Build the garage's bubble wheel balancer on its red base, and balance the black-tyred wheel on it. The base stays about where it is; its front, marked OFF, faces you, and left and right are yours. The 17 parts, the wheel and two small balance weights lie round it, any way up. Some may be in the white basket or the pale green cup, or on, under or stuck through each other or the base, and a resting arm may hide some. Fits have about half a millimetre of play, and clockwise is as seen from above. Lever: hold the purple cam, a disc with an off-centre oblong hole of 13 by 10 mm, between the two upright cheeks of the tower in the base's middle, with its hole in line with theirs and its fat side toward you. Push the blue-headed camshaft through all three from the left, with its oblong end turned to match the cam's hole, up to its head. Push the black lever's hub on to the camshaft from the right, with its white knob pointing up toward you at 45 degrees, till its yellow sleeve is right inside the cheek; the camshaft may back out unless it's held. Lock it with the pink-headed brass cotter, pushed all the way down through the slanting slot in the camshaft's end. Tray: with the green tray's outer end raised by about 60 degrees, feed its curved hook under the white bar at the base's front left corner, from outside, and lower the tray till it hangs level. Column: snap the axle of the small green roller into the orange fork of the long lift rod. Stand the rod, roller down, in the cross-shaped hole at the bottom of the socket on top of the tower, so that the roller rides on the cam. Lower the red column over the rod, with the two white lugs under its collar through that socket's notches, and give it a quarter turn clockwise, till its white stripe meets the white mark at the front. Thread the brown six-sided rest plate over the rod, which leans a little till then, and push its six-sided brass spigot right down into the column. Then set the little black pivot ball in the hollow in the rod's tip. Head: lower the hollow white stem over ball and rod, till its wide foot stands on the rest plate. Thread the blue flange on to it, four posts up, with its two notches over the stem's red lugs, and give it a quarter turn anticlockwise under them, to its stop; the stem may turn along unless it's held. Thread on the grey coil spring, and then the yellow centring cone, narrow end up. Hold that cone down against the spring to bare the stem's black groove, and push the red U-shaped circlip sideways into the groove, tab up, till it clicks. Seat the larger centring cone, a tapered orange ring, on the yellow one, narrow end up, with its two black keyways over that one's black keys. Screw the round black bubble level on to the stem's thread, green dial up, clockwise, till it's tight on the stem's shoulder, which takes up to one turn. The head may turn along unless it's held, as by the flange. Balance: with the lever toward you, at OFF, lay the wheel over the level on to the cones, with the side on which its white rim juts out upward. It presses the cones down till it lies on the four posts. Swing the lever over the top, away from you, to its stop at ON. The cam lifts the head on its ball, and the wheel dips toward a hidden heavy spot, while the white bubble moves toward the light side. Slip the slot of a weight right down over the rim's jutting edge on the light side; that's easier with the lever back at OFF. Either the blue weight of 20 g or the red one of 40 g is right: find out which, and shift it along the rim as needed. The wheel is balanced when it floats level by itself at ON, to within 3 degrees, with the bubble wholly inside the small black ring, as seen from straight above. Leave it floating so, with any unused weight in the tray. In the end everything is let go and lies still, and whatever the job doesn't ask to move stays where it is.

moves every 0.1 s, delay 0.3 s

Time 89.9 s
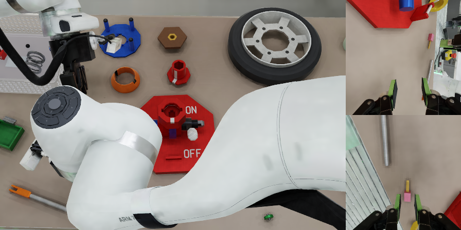C562 R460707306499600497534504594024e564593277 L446700352517567427505426433043e398600303

R499519500
R500510500
R500506501
R500502501501500500475
R500502501501500500475
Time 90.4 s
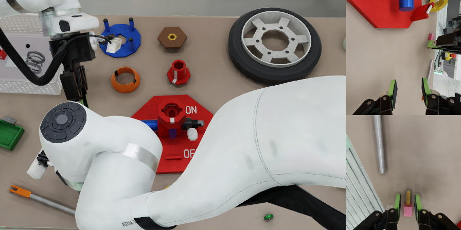C562 R460717306499600497534503594024e562596279 L446700352517567427505426433043e398600303

R500501500501500500478
R500500500500500500486
R500500500500500500493
R500500500500501500493
R500500500500500500493
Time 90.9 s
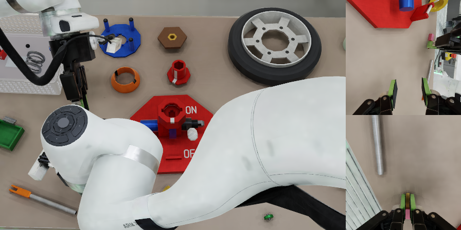C562 R460717306499600497534503594007e561596280 L446700352517567427505426433043e398600303

hold
hold
R500495500
R500490500
R501475501498504499493
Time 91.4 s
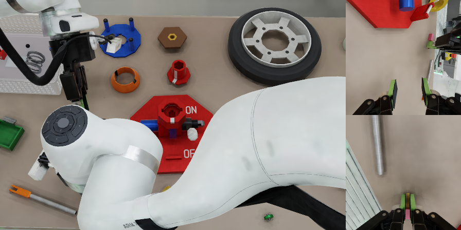C562 R460717306499600497534503594007e562596279 L446700352517567427505426433043e398600303

R502465501496507498493
R504456504492513496493
R506455505489519494493
R508455510487521494493
R509455512488522494493
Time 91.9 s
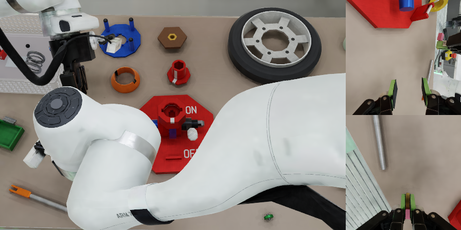C562 R460704307501600492545507589007e564594278 L446700352517567427505426433043e398600303

R512459515487522494493
R514460517487522493493
R517464523487522494493
R518467525487521494493
R520472528487522494493
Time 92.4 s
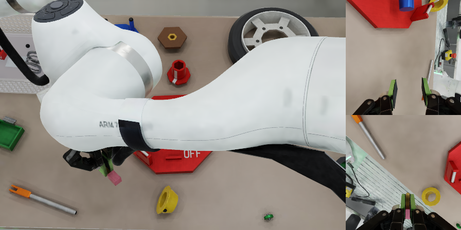C562 R467679316503594466582517555007e567594282 L446700352517567427505426433043e398600303

R521476531487522494493
R523482534488522494493
R524485533488522494493
R524489534487522494493
R524492536487522495493
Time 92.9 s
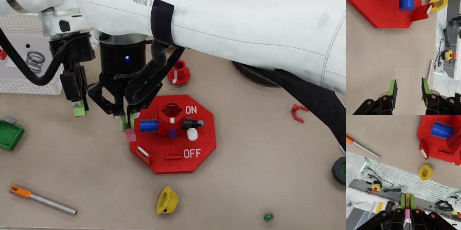C562 R480667333494584446598514512007e570599291 L446700352517567427505426433043e398600303

R523496535488521495493 L500497500502501500484
R522498533489520495493 L501494500504501500484
R516498522492514496493 L502480500513502502486
R510499515494508498493 L503469498520504503500
R501498504498503499493 L506458495526505504500
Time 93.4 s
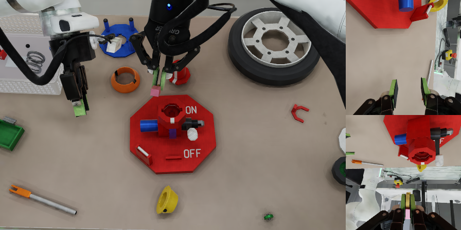C562 R492665350480573435596503473007e574603300 L446699352517568429504427431031e398597298

R499498501 L508459495527505504500
R499499499 L510463496527505504500
R500499499 L512463496526505504500
L517464495526505504500
L519466495526504504500
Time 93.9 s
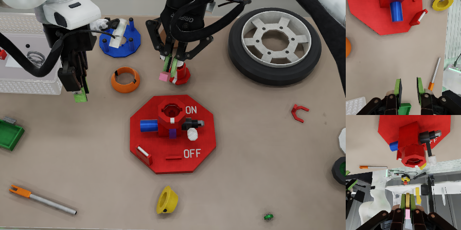C562 R494665354476571433594500466007e576606303 L451678352508593465500464407026e403584270

L524470494527504504500
L528472493527505504500
L532478492527505504500
L535483493527504504500
L537490492527504504500
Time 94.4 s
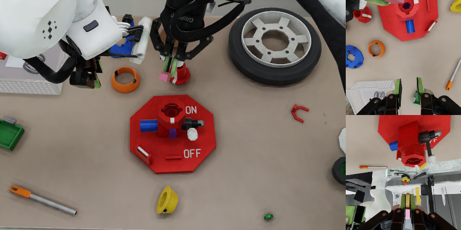C562 R494665354476571433594500466007e576606303 L466657349501598518490518402026e406583235

L539493491527504504500
L538497492526504503500
L537500494526504503500
L526503497519502503500
L516504499512501502500
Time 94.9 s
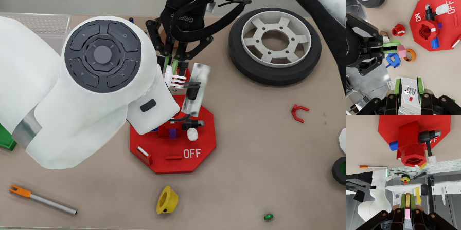C562 R494665354476571433594500466007e576606303 L485651344500581558481557420026e408589218

L505500502505500501500
L500501503
L498502501
L499502501
L499501501
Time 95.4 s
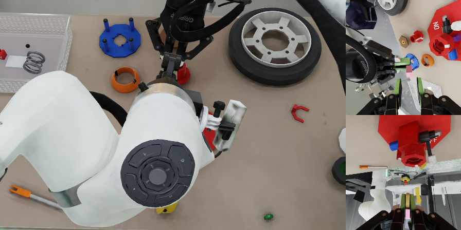C562 R494665354476571433594500466007e576606303 L494651343500568573477571433026e414594210

L498501501
hold
hold
hold
hold
hold
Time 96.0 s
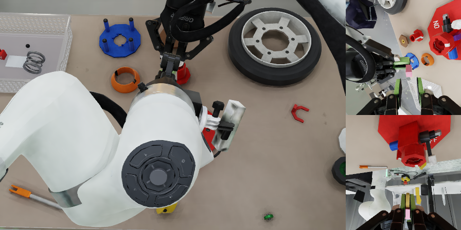C562 R494665354476571433594500466007e576606303 L493651343499568573477571434026e415594210

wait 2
L500503503
L501506506
L501511511500499501500
L502513514
L502511513
L502510511
L501506506
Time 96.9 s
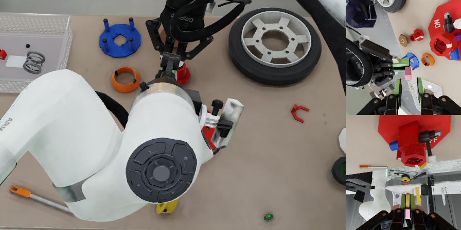C562 R494665354476571433594500466007e576606303 L493655347497568574477571434026e417594212

L501504504
L500501502
L501501501
L501501500500500500473
L501501500500500500473
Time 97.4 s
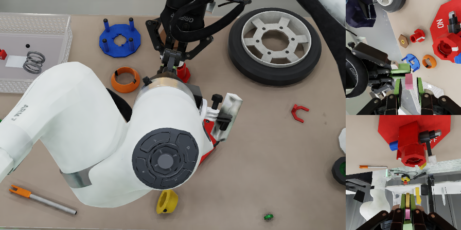C562 R494665354476571433594500466007e576606303 L493658350498568574477571434026e420593215

L501501500499500500476
L500500501499500500485
L500500500499500500486
L500500500500500501487
L500500500500500501487
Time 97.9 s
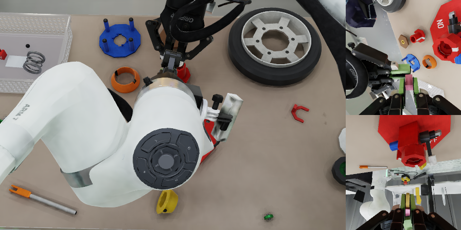C562 R494665354476571433594500466007e576606303 L493658350498568573477571433013e420593215

hold
hold
R500500500499500500514
R500500500499500500511
R500500500499500500511
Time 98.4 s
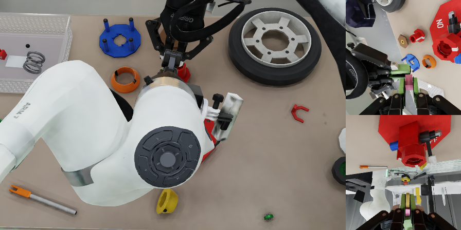C562 R494665354476571433594500466007e576606303 L493658350497568573477571433013e420593216

hold
hold
hold
hold
hold
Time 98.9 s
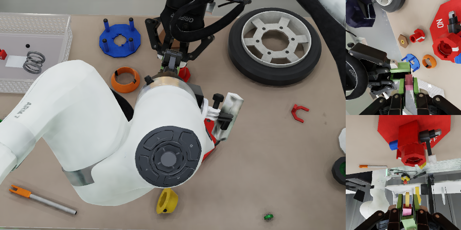C562 R494665354476570433594500466018e576607304 L493658350497568573476571433013e420593216

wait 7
R501497503
R502493506
R507485513
R511480518
R525483516 L503502503500499500490
R536490510 L507505507500498500490
R547496503 L520516515500494500490
R552498498 L529525520501490500490
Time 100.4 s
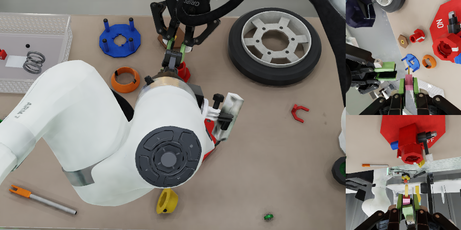C562 R500658361476570433594500466018e578608306 L494659350497568573477571433013e423593218

R552501496 L536537513501489501490
R550502497 L535543503501488501490
R535501498 L529547488501488501490
R522500498 L523547481501488501490
R508500498 L513541470500488500490
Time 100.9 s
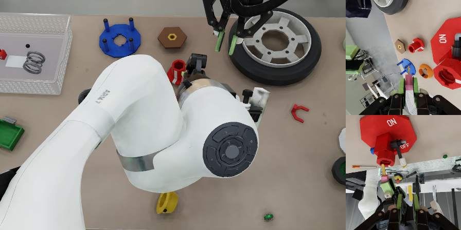C562 R528657362476570433594500466018e586602302 L508676354483568572490571431013e439599224

R503501498 L505535464500488500490
L499521471499492500490
L496512480500495500490
L496504494
L497502499
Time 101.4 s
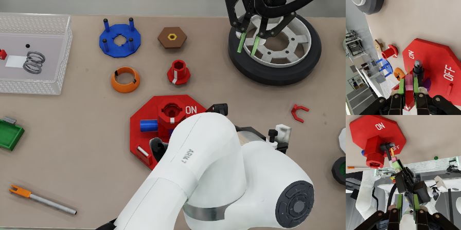C562 R531657362476570433594500466018e589600301 L513693340471567568502572430013e449608222

hold
hold
hold
hold
hold
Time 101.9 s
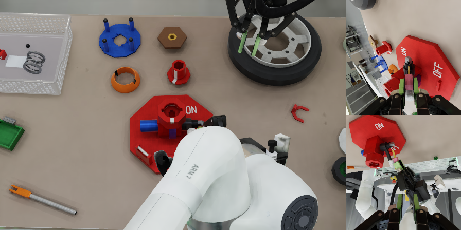C562 R532657361476570433594500466018e589599300 L512694338469567568504572430013e449609219

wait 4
L500501502
L500502503
L500504505
L501506505501501500490
L501505504
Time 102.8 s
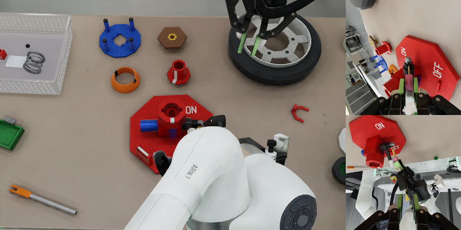C562 R531657361476570433594500466018e589599300 L512695339469567568504572431013e450610219

L500504503
L500504503
L500505505
L500506505
L500505504
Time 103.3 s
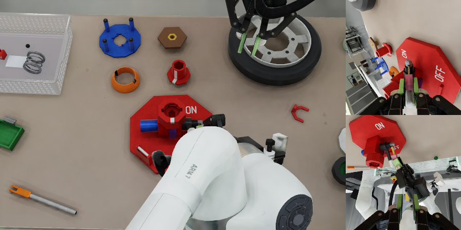C562 R531657361476570433594500466018e589599300 L512697341470566569503572431013e451611220

L500504502
L500502501
hold
hold
hold
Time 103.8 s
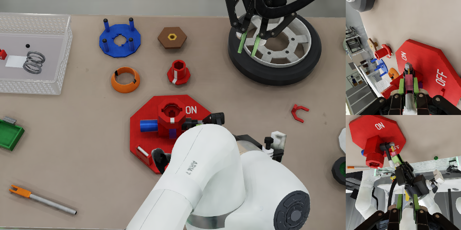C562 R531657361476570433594500466018e589599300 L512698342470566569503573431013e452612221

L500502502
L500503503
L500506506
L500507508
L500507507
L500505505
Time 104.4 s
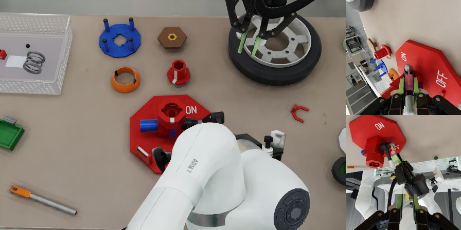C562 R531657361476570433594500466018e589599300 L512700344470566568503572431013e453612222

L500503503
L499503503
L499503503
L499503503
L499503503
L499503503
L499503503
L499503503
L499503503
L499503503
L499503503
L499503503
L499503503
L499503503
L499503503
L499503503499500500516
L499503503499500500516
L499503502499500500516
